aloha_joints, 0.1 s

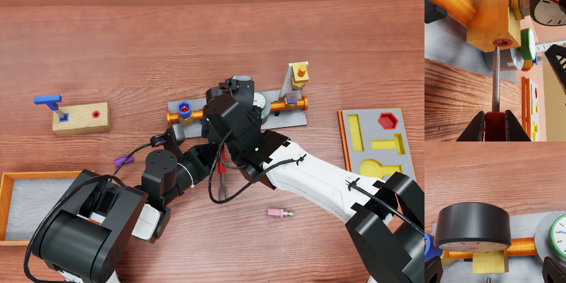R joints 42 106 64 -4 21 34, 396 18 112, 72 16 -67, 5 -98 -18, 74. L joints -23 108 20 64 21 -63, 328 41 66, 64 -68 -36, 2 -46 89, 15. Camera 37 41 896, 35 1 -94, -3 -100 -2
[-0.405, 1.880, 0.356, 1.122, 0.372, -1.107, 0.15, 0.741, 1.848, 1.115, -0.073, 0.359, 0.602, 0.74]

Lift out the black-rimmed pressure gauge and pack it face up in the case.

[-0.403, 1.870, 0.362, 1.114, 0.379, -1.102, 0.00, 0.737, 1.877, 1.164, -0.052, 0.341, 0.578, 0.73]
